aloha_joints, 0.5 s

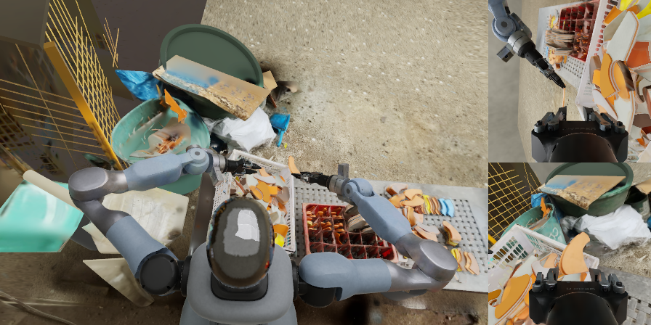R joints -7 9 -43 100 96 -23 -21, 515 -247 307, 52 67 -53, 46 -75 -48, 56. L joints 140 40 -100 -109 3 -13 19, 474 -59 395, 24 -79 -56, -16 53 -83, 31. Camera -152 0 1447, 53 0 -85, 3 -100 2
[2.449, 0.706, -1.752, -1.907, 0.050, -0.228, 0.333, 0.30, -0.124, 0.162, -0.750, 1.741, 1.670, -0.399, -0.368, 0.54]

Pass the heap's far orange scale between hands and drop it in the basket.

[2.449, 0.706, -1.752, -1.907, 0.050, -0.228, 0.333, 0.31, -0.007, 0.222, -0.813, 1.860, 1.584, -0.420, -0.499, 0.51]
